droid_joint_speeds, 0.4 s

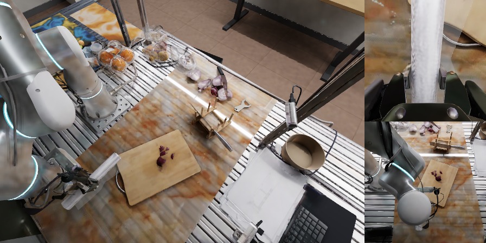R joints -13 -8 -13 135 12 48 -129, 321 -241 84, -2 14 -99, 100 7 -1, 40. Camera 658 -83 790, -31 34 -89, 75 67 0

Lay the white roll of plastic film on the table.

[-0.53, -0.09, 0.05, -0.03, -0.13, 0.15, -0.36, 0.79]
